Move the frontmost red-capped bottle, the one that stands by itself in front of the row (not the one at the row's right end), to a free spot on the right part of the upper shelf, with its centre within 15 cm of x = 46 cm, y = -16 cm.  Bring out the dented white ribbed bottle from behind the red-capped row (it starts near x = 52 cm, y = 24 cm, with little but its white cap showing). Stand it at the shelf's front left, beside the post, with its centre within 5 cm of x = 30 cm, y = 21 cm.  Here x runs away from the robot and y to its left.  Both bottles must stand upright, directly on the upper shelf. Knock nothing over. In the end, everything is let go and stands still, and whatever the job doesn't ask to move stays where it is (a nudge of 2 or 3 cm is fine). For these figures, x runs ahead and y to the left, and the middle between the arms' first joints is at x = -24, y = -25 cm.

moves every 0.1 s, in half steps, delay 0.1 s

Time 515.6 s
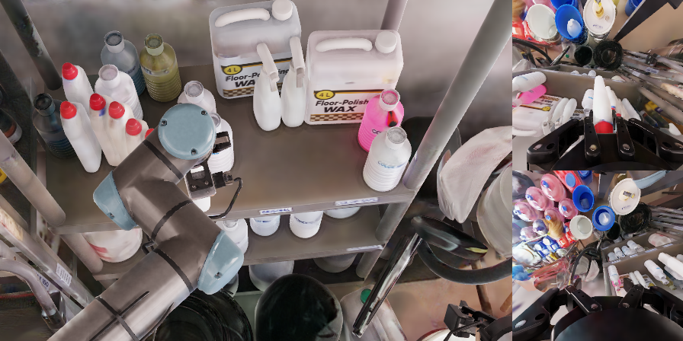C567 R584751303513587548403500526087 L470781381492594532403500477037

L621630597496558498490
L625648602498562499490
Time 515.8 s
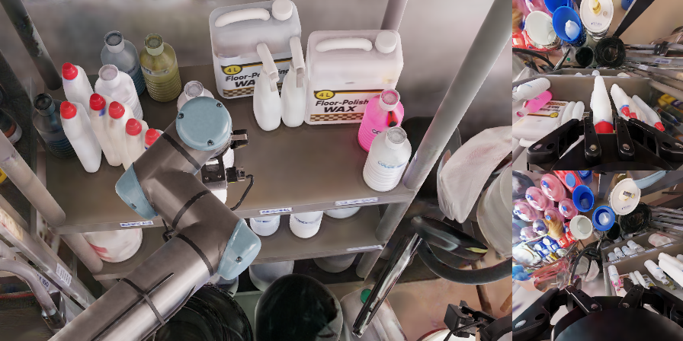C567 R584751303513587548403500526087 L479789388497595532400500490037

L623662601500566500490
L625678602503570499490
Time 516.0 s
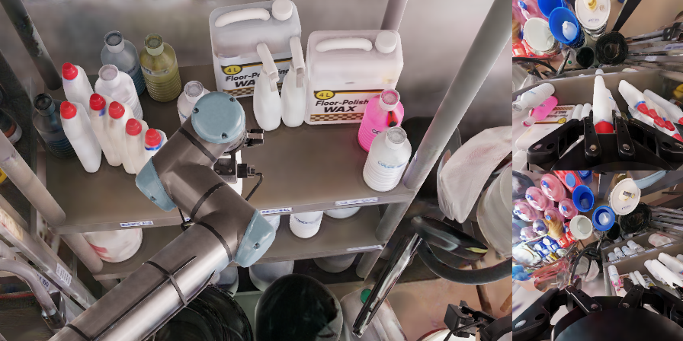C567 R584751303513587548403500526087 L486798394501595532400500503037

L617682595504570500490
L598668581505564498490
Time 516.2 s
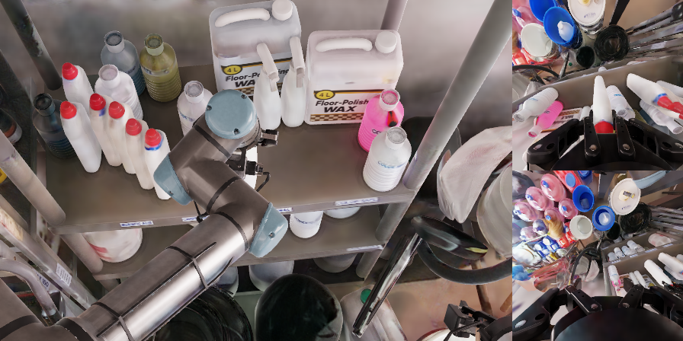C567 R584751303513587548403500526087 L494808401506595531402500517037

L573632559505550498490
L546590538503532499490
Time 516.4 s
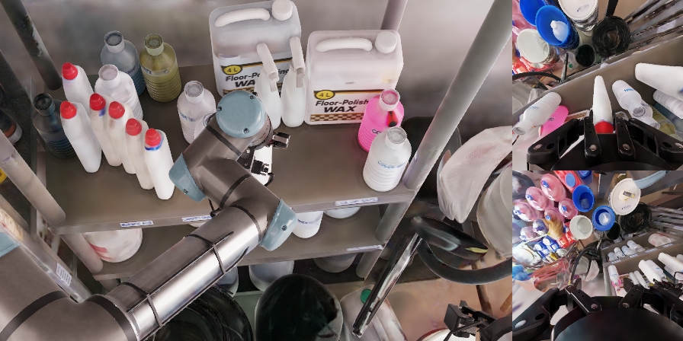C567 R584751303513587548403500526087 L500818406510594531405500531037

L526554523503518499490
L512528511502510501490
